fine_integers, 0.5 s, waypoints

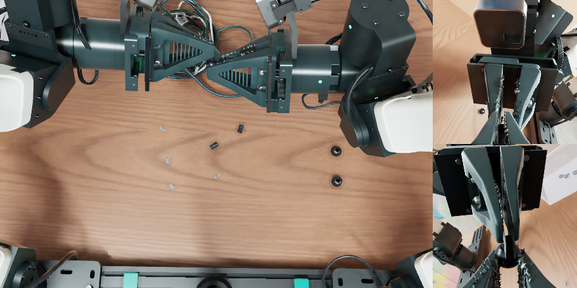R 251 2 187, 3 100 -5, 81 -6 -59, 14. L 267 18 208, 3 -99 -13, -80 -10 59, 6. Camera -8 -9 685, 32 2 -95, 3 -100 -1
25138,218,18702,-15064,-7352,-7457,1413,26651,1780,20835,15772,-7620,7139,587

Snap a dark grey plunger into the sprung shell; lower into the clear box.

25141,219,18731,-15052,-7363,-7473,3048,26600,1785,20808,15740,-7678,7116,0
